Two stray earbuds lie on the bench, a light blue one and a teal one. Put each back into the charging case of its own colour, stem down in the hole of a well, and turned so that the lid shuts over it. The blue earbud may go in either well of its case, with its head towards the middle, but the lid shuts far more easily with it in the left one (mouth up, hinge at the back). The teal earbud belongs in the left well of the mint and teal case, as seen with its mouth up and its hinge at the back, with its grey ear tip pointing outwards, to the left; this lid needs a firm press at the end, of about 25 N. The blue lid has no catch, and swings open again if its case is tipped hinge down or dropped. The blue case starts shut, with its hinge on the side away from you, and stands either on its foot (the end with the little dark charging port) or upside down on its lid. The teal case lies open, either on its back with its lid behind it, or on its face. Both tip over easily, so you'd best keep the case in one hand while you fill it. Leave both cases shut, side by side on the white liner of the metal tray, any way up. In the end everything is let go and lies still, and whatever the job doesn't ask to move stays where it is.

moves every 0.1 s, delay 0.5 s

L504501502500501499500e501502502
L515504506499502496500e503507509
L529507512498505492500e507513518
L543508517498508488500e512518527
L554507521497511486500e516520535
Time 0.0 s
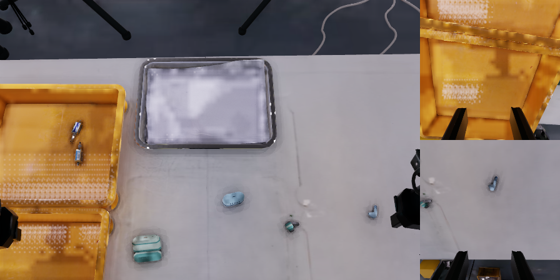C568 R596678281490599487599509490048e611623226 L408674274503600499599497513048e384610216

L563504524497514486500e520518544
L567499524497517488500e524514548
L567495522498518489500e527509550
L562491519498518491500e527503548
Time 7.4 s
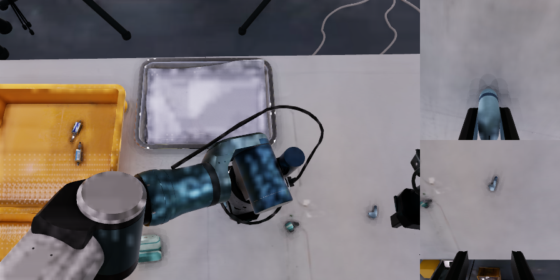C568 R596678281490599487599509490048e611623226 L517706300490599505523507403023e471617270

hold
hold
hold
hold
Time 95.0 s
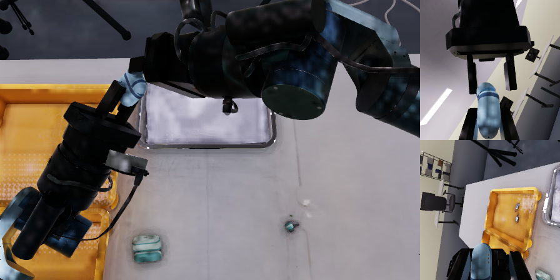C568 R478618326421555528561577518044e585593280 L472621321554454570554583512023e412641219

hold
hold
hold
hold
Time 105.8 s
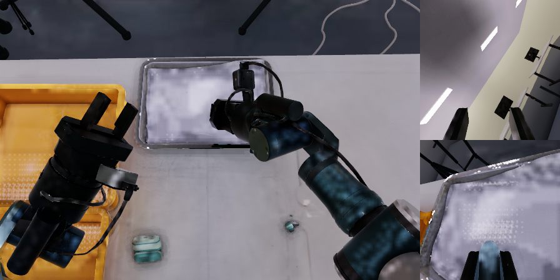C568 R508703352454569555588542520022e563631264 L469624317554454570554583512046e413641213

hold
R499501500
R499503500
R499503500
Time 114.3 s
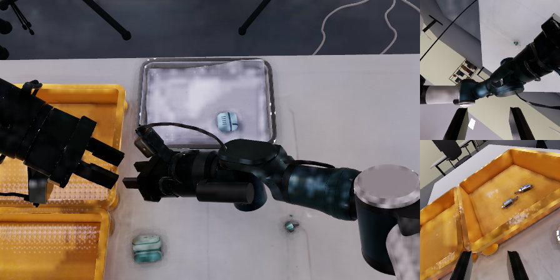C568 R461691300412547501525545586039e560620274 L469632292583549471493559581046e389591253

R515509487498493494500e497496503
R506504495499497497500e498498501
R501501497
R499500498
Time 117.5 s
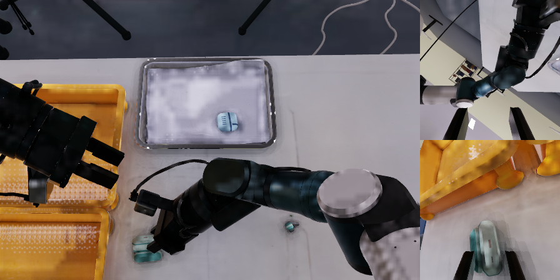C568 R471709276432565466506551586034e552622272 L469632292583549471493559581046e389591253

R498502500
hold
hold
hold
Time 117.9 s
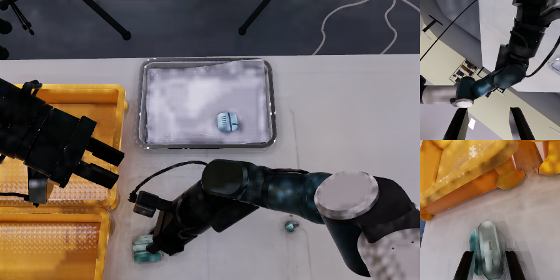C568 R470710276432565466507551586034e551623272 L469632292583549471493559581046e389591253

hold
R501500500501500500466
R501500500501500500466
R501500500500500500477
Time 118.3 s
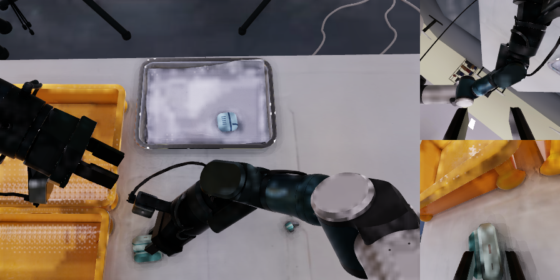C568 R470710276432565466507551586034e550623271 L469632292583549471493559581046e389591253

R501501501500500500477
R500500500500500500477
hold
hold
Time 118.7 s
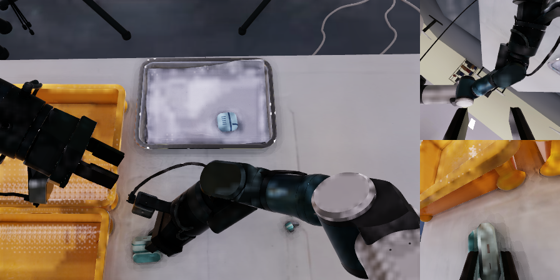C568 R470710276432565466506551586023e550623271 L469632292583549471493559581046e389591253

hold
hold
hold
R501500500500503500490
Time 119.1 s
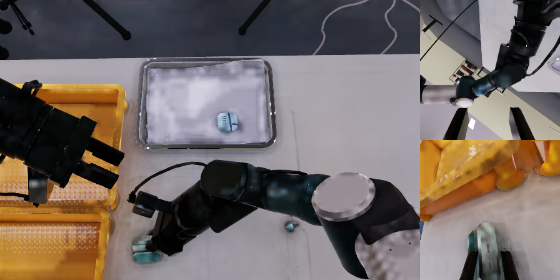C568 R470710276432565466506551586023e551623271 L469632292583549471493559581046e389591253

R502500500500505500490
R503501500500505500490
R503500500500505500490
R503500500500505500490
R503500499500505500490
R502500499499505500490
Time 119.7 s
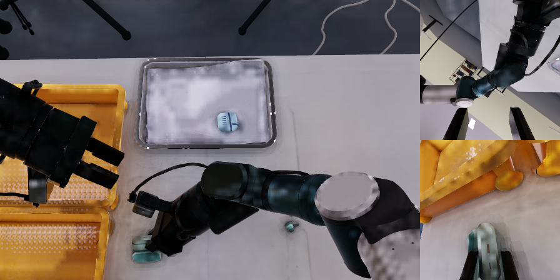C568 R470710276431565470510551586023e553623272 L469632292583549471493559581046e389591253

R502500499499505500490
R501500500500504500490
hold
hold
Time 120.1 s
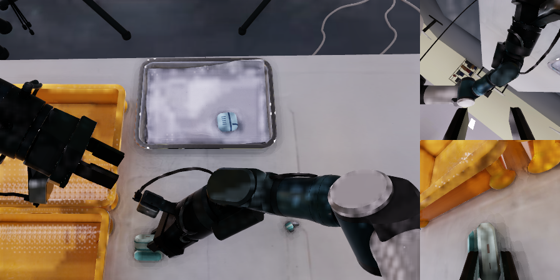C568 R471710277429566475516550585023e556623272 L469632292583549471493559581046e389591253

hold
hold
R500500500500500500514
R500500500500500500507
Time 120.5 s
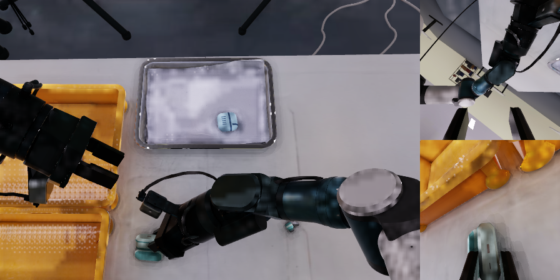C568 R472710277428566478520551584023e559623272 L469632292583549471493559581046e389591253

hold
hold
hold
hold
hold
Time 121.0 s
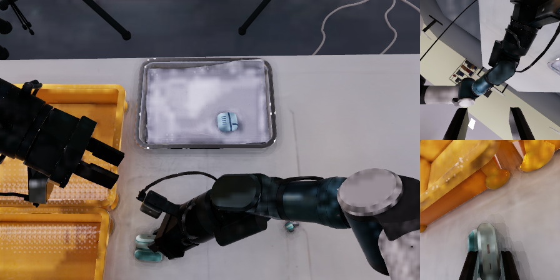C568 R472710277428565478520551584031e559623272 L469632292583549471493559581046e389591253

R500500499498495500500
R500500499497491500500
R498499502497491500500
R498499502497491500500
R498499502499495501500
R498499502
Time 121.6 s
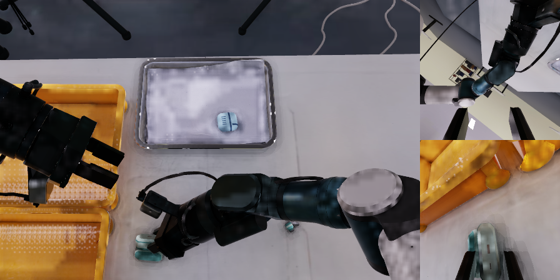C568 R472710276429565473516553584030e556623272 L469632292583549471493559581046e389591253

hold
hold
hold
R499499500500500500470
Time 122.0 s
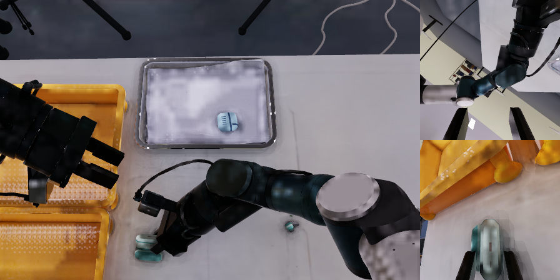C568 R472710276432564464508555583030e552624271 L469632292583549471493559581046e389591253

R499500500500500500470
R499500500500499500479
R500500500500499500479
R500500500500500500479
hold
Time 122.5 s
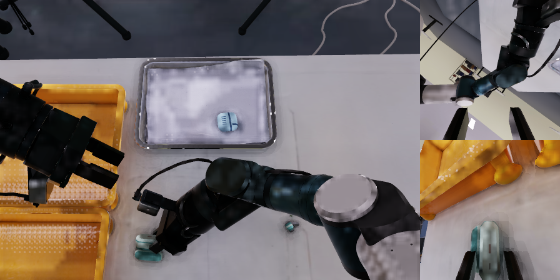C568 R472710276432564464508555583022e551624271 L469632292583549471493559581046e389591253

hold
hold
hold
R500494500
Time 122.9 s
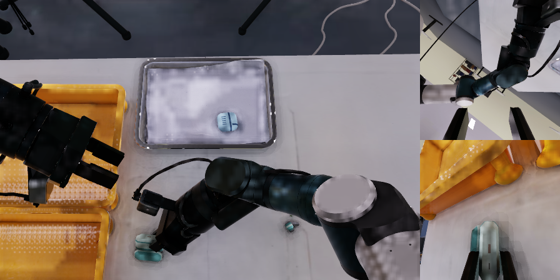C568 R472710276432564464508555583022e552623272 L469632292583549471493559581046e389591253

R500488500
R500486501
R501486500
R501488500
R501494500
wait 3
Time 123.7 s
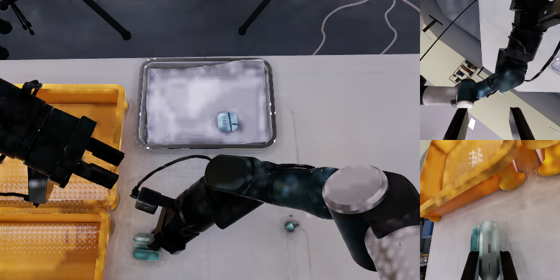C568 R471705276432564464508555583022e554620274 L469632292583549471493559581046e389591253

hold
R501489504499500501490e504496503
R504461515495500504490e515486508
R508429529492499506490e526476513
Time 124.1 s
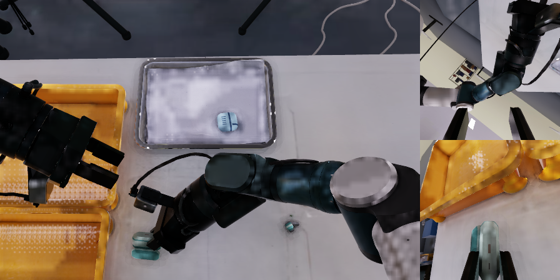C568 R472703276432564464508555583022e557617276 L469632292583549471493559581046e389591253

R514413536494498506490e532469513
R517417532498497505490e531469510
R515443520500498503490e521478506
R506476508e509491502
R501495501
hold
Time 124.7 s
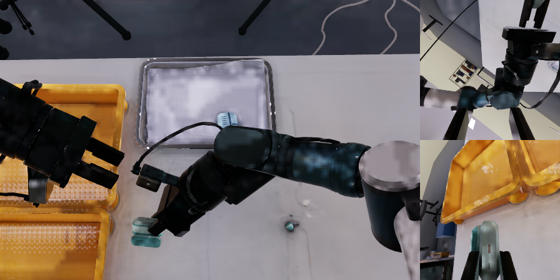C568 R476679285430556457503564577022e563611279 L469632292583549471493559581046e389591253

hold
hold
hold
hold
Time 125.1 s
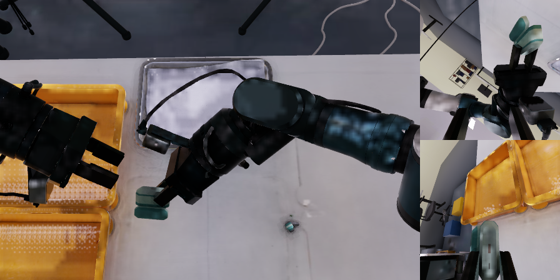C568 R479665290429555456500563577022e571603282 L469632292583549471493559581046e389591253

R501482500500498501490e504493502
R507444500501495501490e515475505
R514416500504492499490e523460506
R514430499506493499490e519465503
R507468499504497500490e509483501
R503494499
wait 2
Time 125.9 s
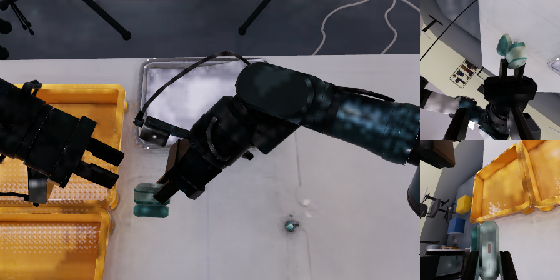C568 R483643289433556451495562578022e574597283 L469632292583549471493559581046e389591253

hold
L504503499498499498487
L508506499496499497487
L509507498495499497492
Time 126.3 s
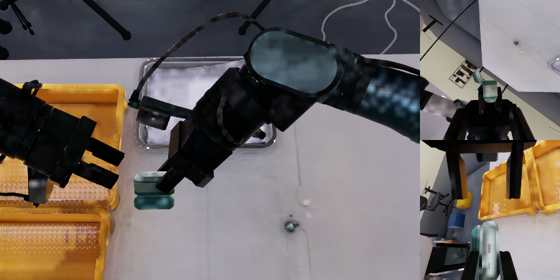C568 R484638289434557451493561579022e578592283 L469632292583549471493559581046e389591253

L507505499496499497500
L506505498
L507505498
L507504497
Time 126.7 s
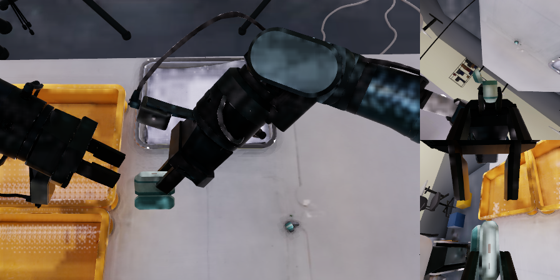C568 R484638289434557451493561579022e578591283 L471633292584546471494562579035e390592253

L507503497
L506503497
L505503497
L505503497
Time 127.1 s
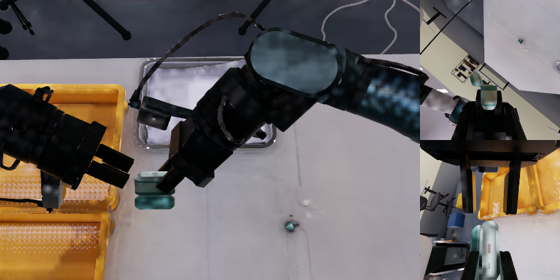C568 R484638289434557451493561579022e578591283 L473635292585543470495564577034e391595254

L504502498
L504502498
L504502498
L504502498
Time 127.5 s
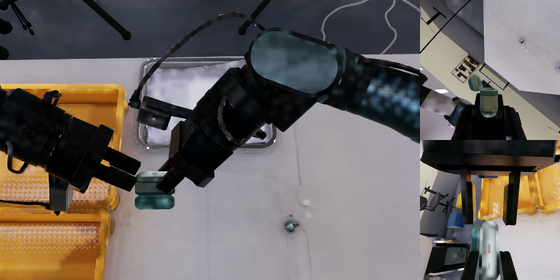C568 R484638289434557451494561579022e578591283 L476636291585543470495563577034e391595254

L503502498e501507498
L503502498e501507498
L503501498
L503501499
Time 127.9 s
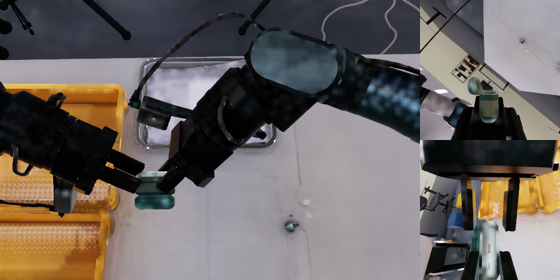C568 R484638289434557451494561579022e578591283 L477636290585543470495564577034e391596254

L503501499
L503501499
L503502499
L503502498
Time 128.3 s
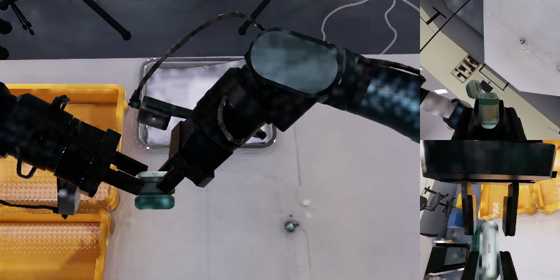C568 R484638289434557451494561579022e578591283 L478637290585543470495564577034e391598254

L503501498
L503501498
L503502499
L502502499
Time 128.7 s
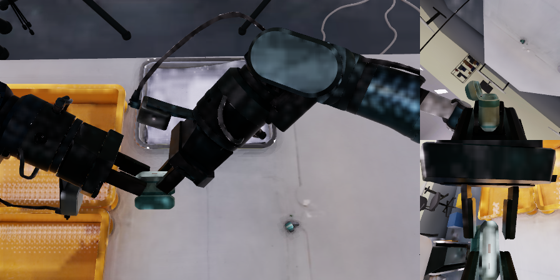C568 R484638289434557451494561579022e578591283 L478637290585543470495564577034e392598254

hold
hold
hold
hold
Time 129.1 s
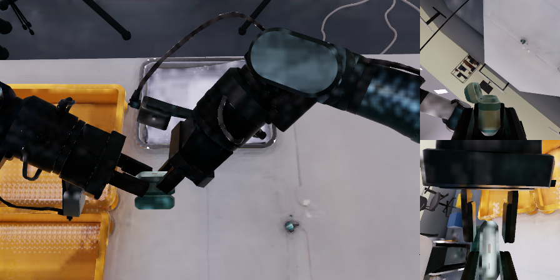C568 R484638289434557451494561579022e578591283 L480638289585543470495564577034e392598255

L501500500500500500466
L501500500500500500466
L500500499500500500479
L500500500500500500479
L500500500500500500479
hold
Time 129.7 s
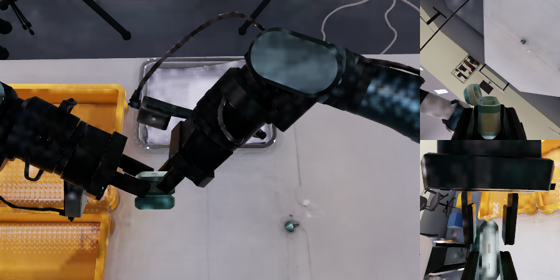C568 R484638289434557451493561579022e578591283 L480638289585543470495564577022e392599255

hold
hold
hold
R500500500500500500515
R500500500500500500515
R500500500500500500512
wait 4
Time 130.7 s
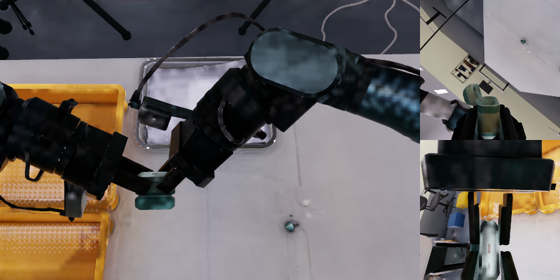C568 R484638289434557451494561579034e578591283 L480638289585543470495564577022e392599255

R504497503
R508493506
R510491508
R510491507
R510491507
R507493506
R503496503
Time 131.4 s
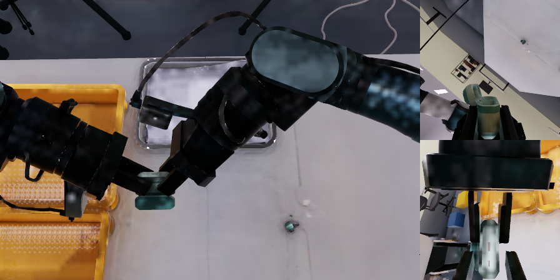C568 R486637290434557451494561579035e578591283 L480638289585543470495564577022e392599255

hold
hold
hold
R515507500501500497500e509499497
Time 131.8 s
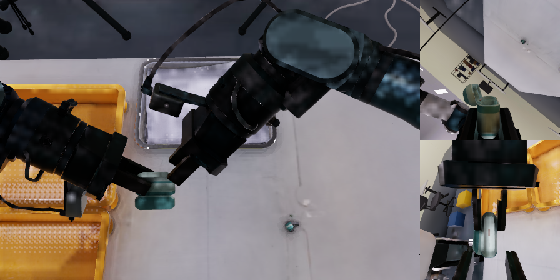C568 R489634293434557451494560579035e580589283 L480638289585543470495564577022e392599255

R547522501504500490500e528497488
R573533498506501484500e541495480
R562527496505502486500e535495481
R529512497502501493500e516498491
R505502498
hold
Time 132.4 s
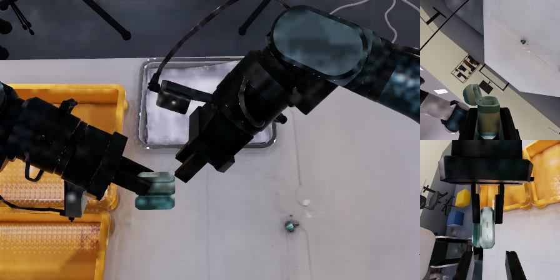C568 R498637294438563453497558581035e584588281 L480638289585543470495564577022e392599255

hold
hold
R501504499e500502500
R505513499501500497500e500504500
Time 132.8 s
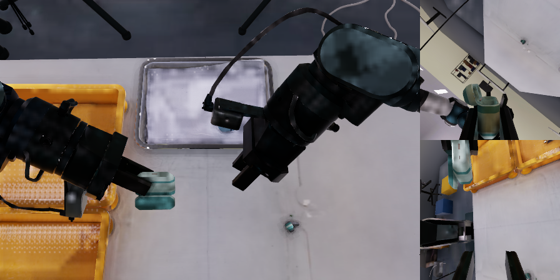C568 R513644294445572457506554584035e594587276 L480638289585543470495564577022e392599255

R510526499502500492500e500506499
R515537497503501489500e499508499
R520546496504501487500e500509498
R525552495505500485500e500511498
R527554494507499484500e500513497
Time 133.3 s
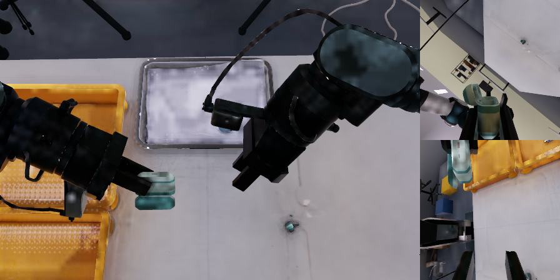C568 R514646294447574458507553585035e594588276 L480638289585543470495564577022e392599255

R529555493508498484500e500514497
R530554492508497485500e500514496
R529551491509496486500e500515495
R527547490510495488500e501515495
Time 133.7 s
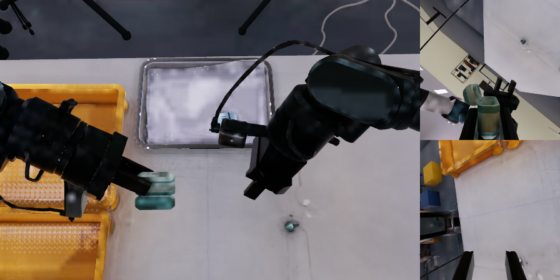C568 R524666293464587466518542589035e594592275 L480638289585543470495564577022e392599255

R524542489509494490500e501514494
R520537489509493491500e500514494
R515532489509493493500e500513494
R511527488507493496500e501511495
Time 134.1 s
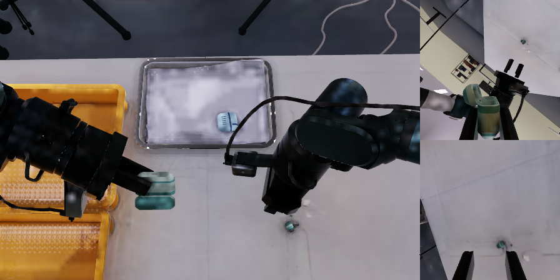C568 R535686292483596477522526594035e594597274 L480638289585543470495564577022e392599255

R508523488506493498500e501509495
R505518490505494498500e501508496
R503512491503496499500e500507497
R501507493e500504498
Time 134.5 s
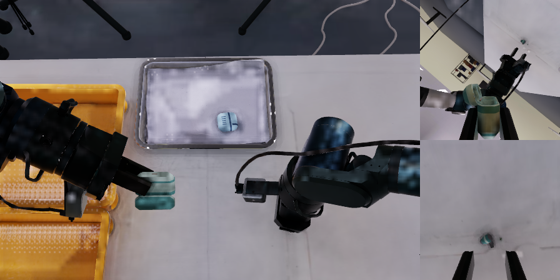C568 R544701290497600492515508598035e594602272 L480638289585543470495564577022e392599255

R501503496e500502499
R500501498
hold
hold
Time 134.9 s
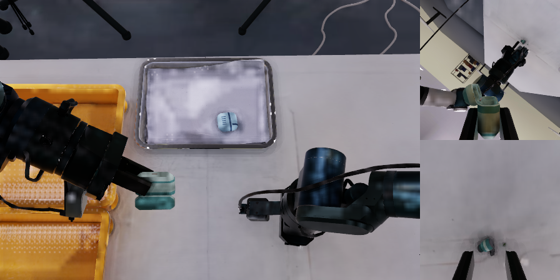C568 R546708287500600500508500600035e595605270 L480638289585543470495564577022e392599255

hold
L502499499499500499490e500501499
L507497496497499496490e501504499
L515494493493498493490e502510498
